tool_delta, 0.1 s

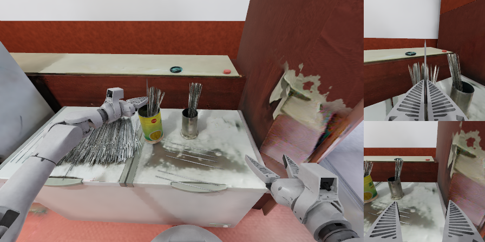R 285 430 289, 0 36 93, 100 0 0, 119. L -193 428 654, 52 24 82, 85 -3 -53, 3. Base. Camera 715, 0 67 75, 100 0 0

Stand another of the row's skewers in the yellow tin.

R500500500 L489500500500500500497 B500500500
